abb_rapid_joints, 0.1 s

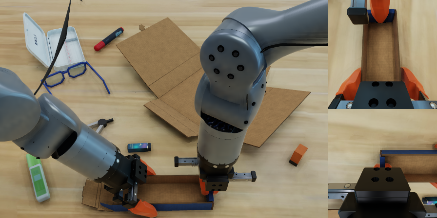R joints 60 126 -88 52 0 -123, 209 -49 21, 0 0 -100, -5 100 0, 9. L joints -47 111 -41 -8 -21 35, 201 56 15, 2 -57 -82, -100 -4 0, 63. Camera -62 19 521, 69 4 -72, 4 -100 -1
T_ROB_R: MoveAbsJ [60.0,126.2,-88.5,51.9,-0.4,-123.1], vmax, fine, tool0;
T_ROB_R: g_MoveTo 8.5;
T_ROB_L: MoveAbsJ [-47.1,111.4,-41.3,-8.4,-20.6,34.6], vmax, fine, tool0;
T_ROB_L: g_MoveTo 62.9;

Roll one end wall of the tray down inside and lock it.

T_ROB_R: MoveAbsJ [60.0,126.2,-88.4,51.9,-0.4,-123.0], vmax, fine, tool0;
T_ROB_R: g_MoveTo 0.0;
T_ROB_L: MoveAbsJ [-46.8,110.3,-42.4,-6.0,-20.8,34.9], vmax, fine, tool0;
T_ROB_L: g_MoveTo 72.3;
